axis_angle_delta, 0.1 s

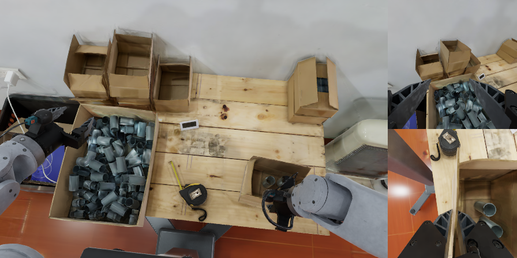R 209 -238 109, 3 24 -97, 99 -15 -1, 4. L 354 296 284, 79 -21 -57, -26 -97 0, 78. Camera 105 -31 942, 35 4 -94, 11 -99 0

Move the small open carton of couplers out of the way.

right position: 2.0 0.8 0.0; rotation: 0.04 -0.16 0.99 0.5; gripper: 0.0
